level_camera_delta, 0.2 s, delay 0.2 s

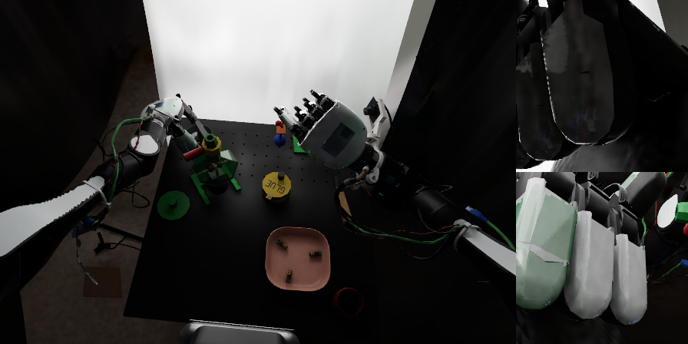R 65 503 405, -75 53 40, 56 83 -5, 30, tips 38 100 70, 40 45 75, 24 75 5, 40 72 -8, 55 71 -20. L -148 714 519, 69 70 17, -24 0 97, 87, tips 12 -129 82, 14 -16 86, 14 -73 18, 31 -74 7, 48 -74 -3. Camera 740, 1 86 51, 100 -1 0

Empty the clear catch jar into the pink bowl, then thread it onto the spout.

R500500500500500500506t500499500i500501500 L507507501500501501462t501505500i501496500
